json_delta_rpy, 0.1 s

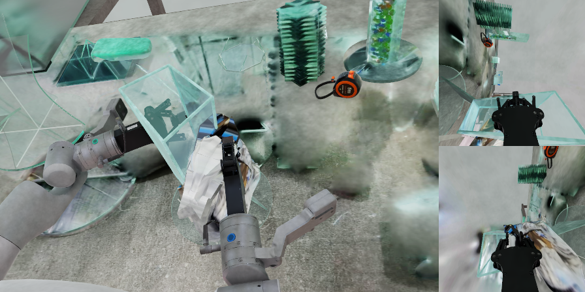R 415 -50 238, 97 23 7, 6 1 -100, 30. L 520 68 222, 45 -89 4, 11 10 99, 0. Camera 0 -204 704, 65 27 -71, 18 -96 -20

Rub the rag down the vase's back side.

{"right": {"position": {"x": -1.3, "y": 2.3, "z": 0.0}, "rotation": {"roll": 0.0, "pitch": 0.2, "yaw": -1.0}, "grip": 0.00}, "left": {"position": {"x": 0.5, "y": -0.2, "z": -0.1}, "rotation": {"roll": -0.3, "pitch": 0.1, "yaw": -1.1}}}
